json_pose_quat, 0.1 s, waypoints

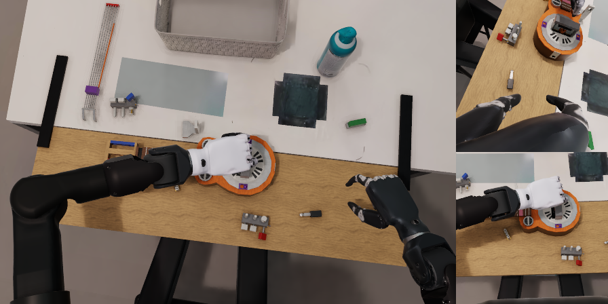R 418 -286 164, 3 57 -82, 94 27 22, 34, tips -16 92 168, -16 149 178, -33 104 137, -39 104 115, -53 104 115. L 469 -36 120, 2 -15 -99, 9 -98 15, 31, tips 42 107 148, 42 164 146, 50 116 106, 63 116 91, 86 113 82. Camera 297 -33 1038, 20 3 -98, 14 -99 0
{"right": {"position": [0.418, -0.286, 0.164], "rotation": [0.160, -0.550, -0.779, -0.254], "gripper": 0.034, "thumb": [-0.016, 0.092, 0.168], "index": [-0.016, 0.149, 0.178], "middle": [-0.033, 0.104, 0.137], "ring": [-0.039, 0.104, 0.115], "little": [-0.053, 0.104, 0.115]}, "left": {"position": [0.469, -0.036, 0.120], "rotation": [0.074, 0.996, 0.046, 0.006], "gripper": 0.031, "thumb": [0.042, 0.107, 0.148], "index": [0.042, 0.164, 0.146], "middle": [0.050, 0.116, 0.106], "ring": [0.063, 0.116, 0.091], "little": [0.086, 0.113, 0.082]}}

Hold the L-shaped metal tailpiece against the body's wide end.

{"right": {"position": [0.430, -0.252, 0.161], "rotation": [0.164, -0.543, -0.782, -0.259], "gripper": 0.039, "thumb": [-0.016, 0.093, 0.168], "index": [-0.016, 0.148, 0.178]}, "left": {"position": [0.467, -0.008, 0.122], "rotation": [0.088, 0.993, 0.081, -0.002], "gripper": 0.036, "index": [0.041, 0.163, 0.146]}}
